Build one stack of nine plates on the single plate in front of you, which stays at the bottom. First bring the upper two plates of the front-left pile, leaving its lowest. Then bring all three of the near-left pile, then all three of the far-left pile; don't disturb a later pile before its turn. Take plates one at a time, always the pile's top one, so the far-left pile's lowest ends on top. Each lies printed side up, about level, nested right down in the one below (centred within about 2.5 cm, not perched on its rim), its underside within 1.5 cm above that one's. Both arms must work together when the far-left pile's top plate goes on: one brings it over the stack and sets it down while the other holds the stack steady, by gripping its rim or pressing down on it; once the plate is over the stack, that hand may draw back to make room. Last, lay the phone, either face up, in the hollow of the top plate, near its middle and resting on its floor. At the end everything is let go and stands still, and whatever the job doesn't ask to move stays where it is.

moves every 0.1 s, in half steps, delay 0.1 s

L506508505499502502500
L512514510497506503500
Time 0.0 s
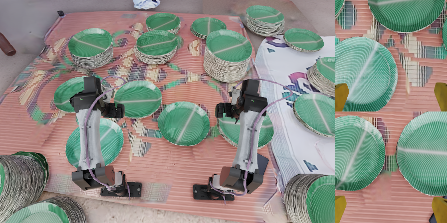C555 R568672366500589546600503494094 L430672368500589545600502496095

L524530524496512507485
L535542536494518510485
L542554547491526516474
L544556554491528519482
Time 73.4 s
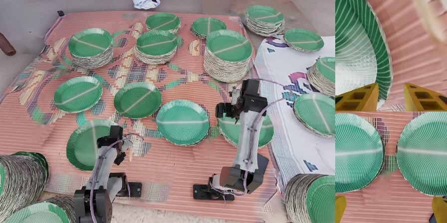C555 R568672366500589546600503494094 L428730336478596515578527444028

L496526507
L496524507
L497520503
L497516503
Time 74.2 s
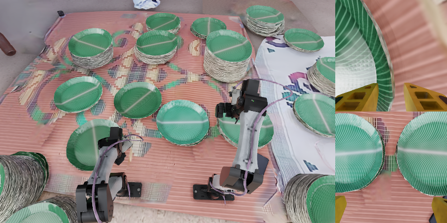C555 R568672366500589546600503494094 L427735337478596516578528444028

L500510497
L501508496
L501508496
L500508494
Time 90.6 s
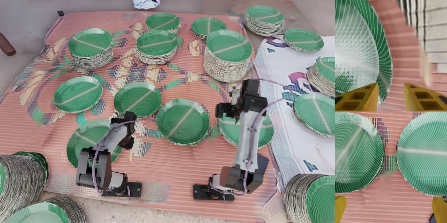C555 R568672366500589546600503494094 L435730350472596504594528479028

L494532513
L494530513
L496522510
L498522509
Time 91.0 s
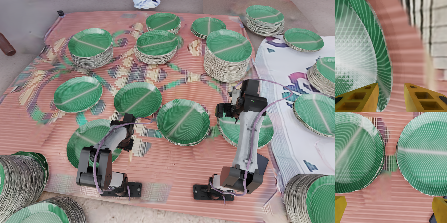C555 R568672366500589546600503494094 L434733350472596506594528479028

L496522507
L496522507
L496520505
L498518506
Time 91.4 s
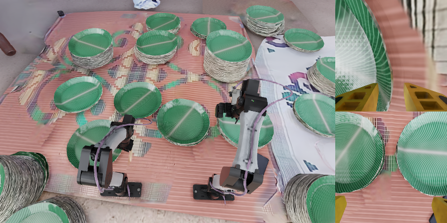C555 R568672366500589546600503494094 L433735351472596506594528479028

L497518503
L497518503
L497514503
L497512503
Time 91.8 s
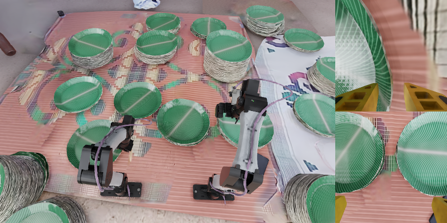C555 R568672366500589546600503494094 L433736351472596507594528479028

L499510502
L499510502
L500510500
L500508500
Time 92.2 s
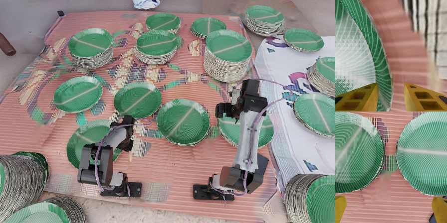C555 R568672366500589546600503494094 L433737351472596506594528479028

L500504500
hold
hold
hold
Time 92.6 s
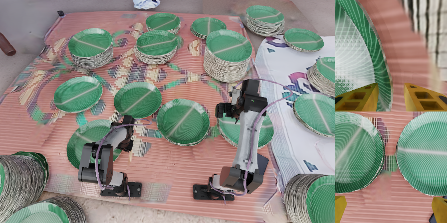C555 R568672366500589546600503494094 L433738351472596506594528479028

hold
L500500500498500499472
L500500500498500499472
L502500501500500500490
hold
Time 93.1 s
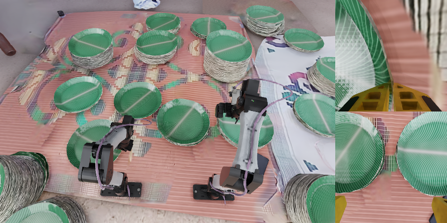C555 R568672366500589546600503494094 L433738351472596506593528479004

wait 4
L503488500
L503476500
L503456500502500501497
L502438501503500505497
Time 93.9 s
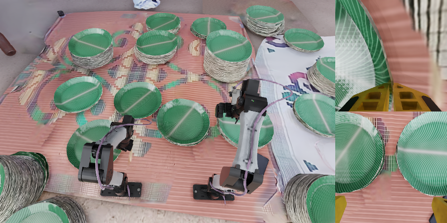C555 R568672366500589546600503494094 L433736351472596504593528478004

L502422501507500517497
L500410497509500529497
L492412493510498540497
L484418488510494546497
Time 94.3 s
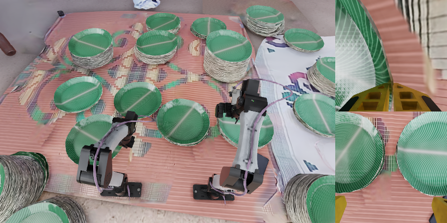C555 R568672366500589546600503494094 L436726353465593508590536475004

L476432487510492543497
L475440489511490539497
L475456492509492529497
L480468496509492521497
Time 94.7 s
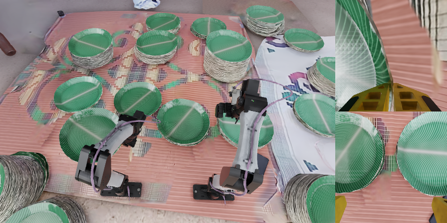C555 R568672366500589546600503494094 L435720352452587511584549477004

L481478497505494515497
L486482498504496511497
L489482501505498510497
L490482502506498508497
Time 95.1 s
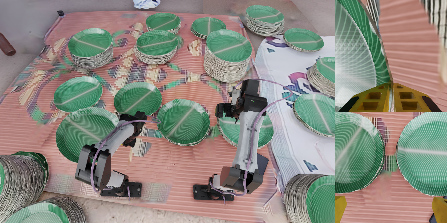C555 R568672366500589546600503494094 L434718351448585510582553480004

L493484502505500507497
L494488500
L497492500
L497496500
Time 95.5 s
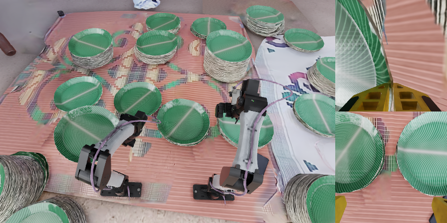C555 R568672366500589546600503494094 L433717351445583511580556480004

hold
hold
hold
hold
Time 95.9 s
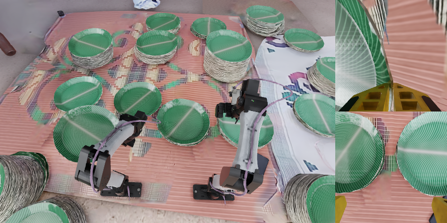C555 R568672366500589546600503494094 L433716351445583512580556481004

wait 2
L510498501500502497497
L518494500500504494497
L534484498496510489497
L549476495493514483497
L567468487488520474497
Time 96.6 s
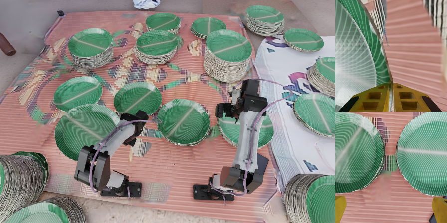C555 R568672366500589546600503494094 L436714353447584515581555478003

L578466480483524467497
L559478477484518473497
L563482473481522473497
L572484469477526472497
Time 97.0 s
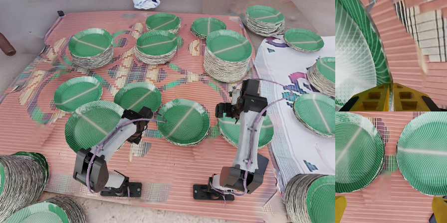C555 R568672366500589546600503494094 L446708352460590517584544469003

L561488476480524477497
L568488477482528481497
L575494475482532487497
L568496477484530491497
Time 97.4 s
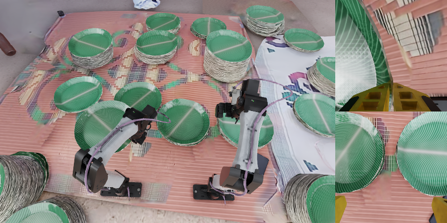C555 R568672366500589546600503494094 L456704350471594518582534455003

L574500479487532494497
L576506479487536497497
L565508483489530498497
L568510485490534499497
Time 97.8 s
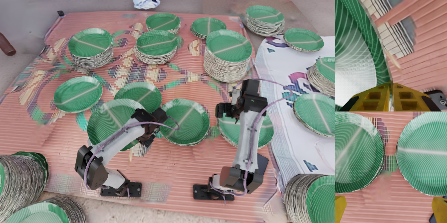C555 R568672366500589546600503494094 L467703348476595521573532439003

L571510488492538501497
L586510490492546501497
L590510494493550499497
L589510501496552499497
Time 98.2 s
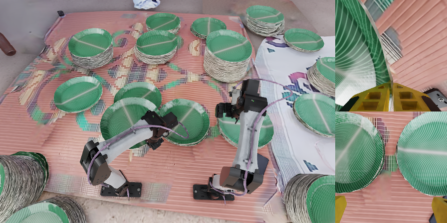C555 R568672366500589546600503494094 L477703346479595524558532425003

L591510505496552499497
L594510510496554499497
L596510517496554499497
L599512523496554499497
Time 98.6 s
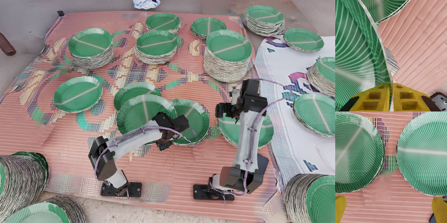C555 R568672366500589546600503494094 L490702347486595528537531413003

L602512525497554497497
L584514520497542497497
L584516520497536497497
L589520519494532498497
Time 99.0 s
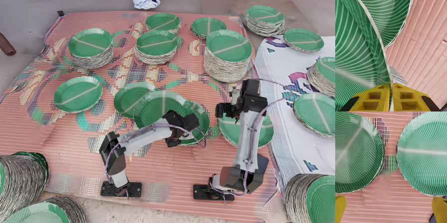C555 R568672366500589546600503494094 L502702351491595531518532407003

L597522523494530498497
L595542519494522498497
L590558515494514498497
L582564510494510498497
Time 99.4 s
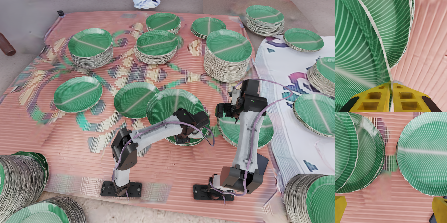C555 R568672366500589546600503494094 L514706355493595532508532406003

L566574507495506496497
L550572504497504495497
L538570502497504495497
L528572498494502498497
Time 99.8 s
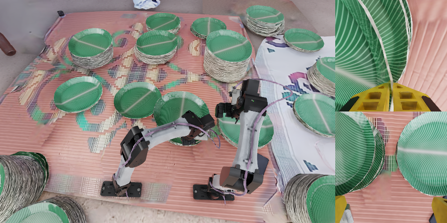C555 R568672366500589546600503494094 L520713357495595532506532406003

L524570497494502498497
L518564494494502498497
L517554493494502498497
L517548493494502498497
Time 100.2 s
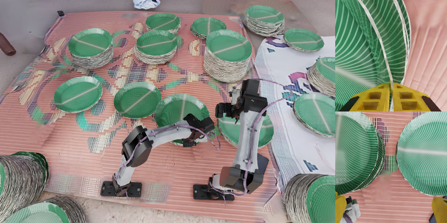C555 R568672366500589546600503494094 L521719357494595532506532406003

L517546493494502498497
L514548493493502499497
L512550492493502499497
L511552491493502499497
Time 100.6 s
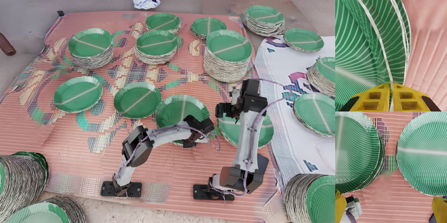C555 R568672366500589546600503494094 L522721357496594533506533406003

L511548491493502499497
L511540491493502499497
L512534492493502499497
L511532491493502502497
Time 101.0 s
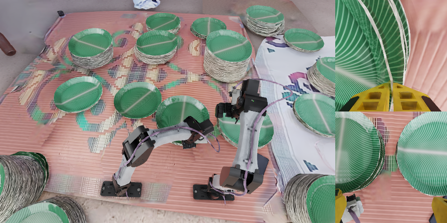C555 R568672366500589546600503494094 L522723358496594533507533406003

L509534489493502502497
L508532491493502502497
L508526491493502499497
L505516491
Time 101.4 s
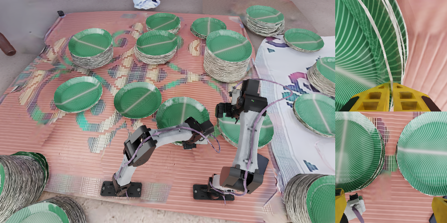C555 R568672366500589546600503494094 L522726357495595531506531405003

L504508495
L503504497
hold
hold
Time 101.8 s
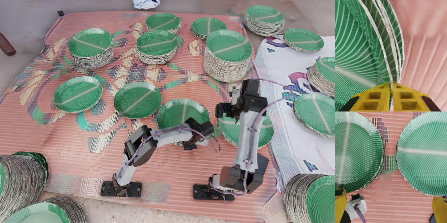C555 R568672366500589546600503494094 L523727356496595530506530405003

hold
hold
L497502500500500503525
L497500500500500503525
L497500500500500500518
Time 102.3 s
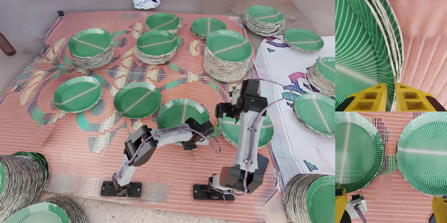C555 R568672366500589546600503494094 L523727356496595530506530405027

L498496499
L498480496
L501464490
L502432489
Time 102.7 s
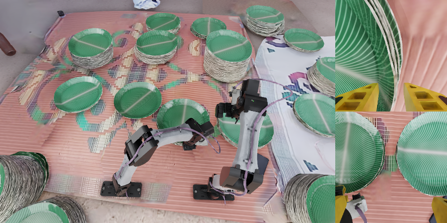C555 R568672366500589546600503494094 L523727356495596529505529405027

L504404490503498497500
L503410497504496495500
L468428509503492497500
L433444519500488500500
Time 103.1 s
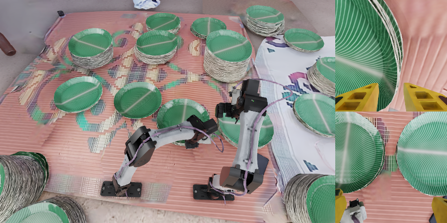C555 R568672366500589546600503494094 L525718355496595530504530405027

L413444527501488498500
L403448538503486497500
L405458537501488496500
L410470536501492496500
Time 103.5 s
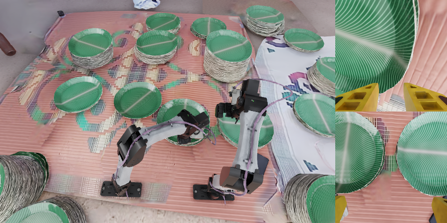C555 R568672366500589546600503494094 L513714359494595529511530405027

L435478526501496496500
L438478528504496495500
L438478531507494492500
L426478536507492492500
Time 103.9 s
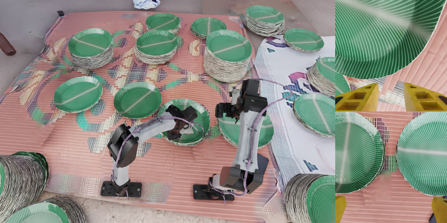C555 R568672366500589546600503494094 L501714364490596527515528405027

L439476534507494492500
L440474535507494492500
L437478536507494492500
L425480538507494492500
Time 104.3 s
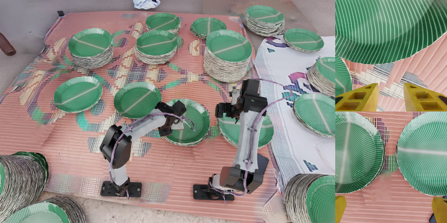C555 R568672366500589546600503494094 L490713369489596527521528406027

L438478531507494492500
L443478532508496494500
L441480534508496494500
L428482538508492494500
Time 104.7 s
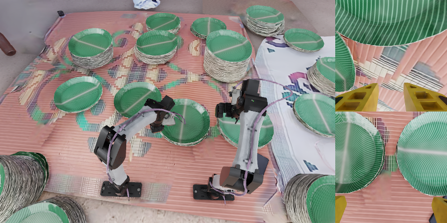C555 R568672366500589546600503494094 L478713374489596526526528408027

L438480531508494494500
R497504497502502501500 L441478531511494494500
R494510495502504504500 L440478533511496494500
R492514493502506504500 L428480538510494495500
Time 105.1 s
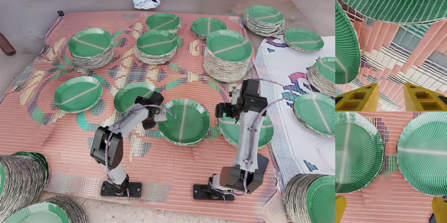C555 R568673366500589546600503494094 L468713378487596526532529410027

R493508496503506505500 L440478533510494495500
R485512495506510508500 L441480531510494495500
R480520493508512512500 L439480534510494495500
R472528489510516516500 L426480539510492495500
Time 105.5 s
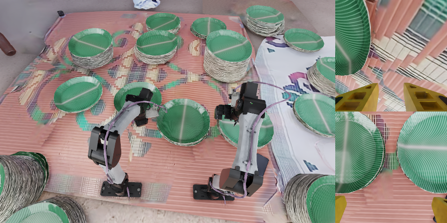C555 R567677364499589545599506489094 L456713383486596526537529412027

R478516494509512514500 L440480535510494498500
R477516499511514515492 L443480538510496498500
R474520499511518518492 L441482544510496498500
R470532492510520522495 L429482552511492496500
